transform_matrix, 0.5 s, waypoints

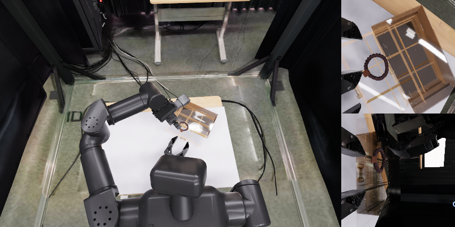R 376 -48 107, 84 -52 -13, -52 -85 -1, 32. L 460 -14 162, 15 -25 -96, -84 -54 1, 22. Camera -22 34 1206, 46 -2 -89, -5 -100 0
right matrix: 0.106 -0.525 0.845 0.376 -0.074 -0.851 -0.520 -0.048 0.992 -0.007 -0.129 0.107; gripper: 0.032
left matrix: 0.514 -0.844 0.151 0.460 -0.807 -0.536 -0.250 -0.014 0.292 0.006 -0.956 0.162; gripper: 0.022

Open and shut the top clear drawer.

right matrix: 0.108 -0.527 0.843 0.420 -0.074 -0.850 -0.522 -0.076 0.991 -0.006 -0.131 0.107; gripper: 0.000
left matrix: 0.514 -0.844 0.152 0.474 -0.806 -0.536 -0.250 0.002 0.293 0.006 -0.956 0.164
